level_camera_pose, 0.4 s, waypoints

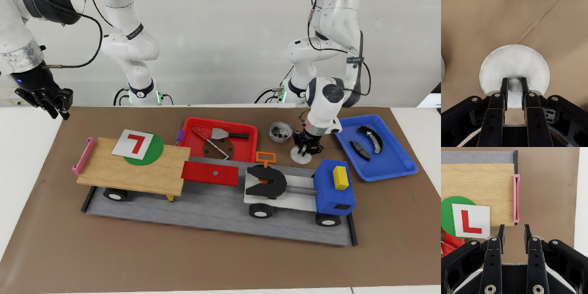R -419 520 474, -1 100 0, -99 -1 11, 28. L 378 884 616, 0 100 0, 73 0 -68, 18. Camera 907, 3 81 58, 100 -3 0
R395630368499600500401499511028 L595721404500600500573500432018

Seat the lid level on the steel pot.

L595720404500600500573500432000
